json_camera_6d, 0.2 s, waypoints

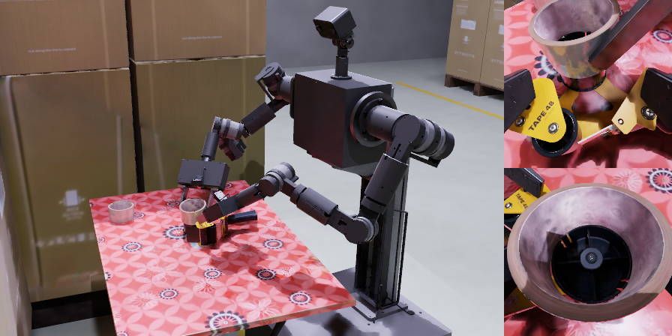R -185 131 1875, -21 92 -33, -93 -8 36, 86. L -126 147 1822, -58 32 75, 70 -28 66, 85. Base. Camera 847, 0 -94 -34
{"right": {"position": [-0.185, 0.131, 1.875], "rotation": [-0.301, -0.381, -0.874, -0.931, -0.081, 0.356], "gripper": 0.086}, "left": {"position": [-0.126, 0.147, 1.822], "rotation": [-0.421, -0.905, 0.064, 0.700, -0.280, 0.656], "gripper": 0.085}, "base": [0.000, 0.000, 0.000]}

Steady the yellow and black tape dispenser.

{"right": {"position": [-0.184, 0.132, 1.876], "rotation": [-0.294, -0.424, -0.857, -0.931, -0.076, 0.357], "gripper": 0.046}, "left": {"position": [-0.126, 0.147, 1.822], "rotation": [-0.422, -0.905, 0.064, 0.700, -0.280, 0.657], "gripper": 0.086}, "base": [0.000, 0.000, 0.000]}
